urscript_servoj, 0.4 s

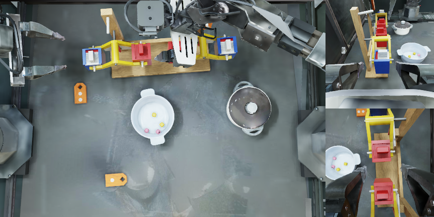R joints -34 14 -5 26 53 -47, 222 13 203, -5 58 -81, 100 7 -1, 58. L joints 77 -24 55 106 -61 -65, 203 238 197, 11 -89 -45, -99 -9 -5, 59. Camera -2 -9 857, 12 1 -99, 1 -100 -1
servoj([-0.5873, 0.2389, -0.0847, 0.4565, 0.9334, -0.8206]) # right
rq_move(6) # right
servoj([1.3491, -0.4242, 0.9612, 1.8449, -1.0661, -1.1284]) # left
rq_move(3) # left

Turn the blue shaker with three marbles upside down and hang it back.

servoj([-0.5816, 0.2324, -0.0956, 0.4531, 0.9327, -0.8132]) # right
rq_move(0) # right
servoj([1.3374, -0.3832, 0.9792, 1.8207, -1.0605, -1.1157]) # left
rq_move(1) # left
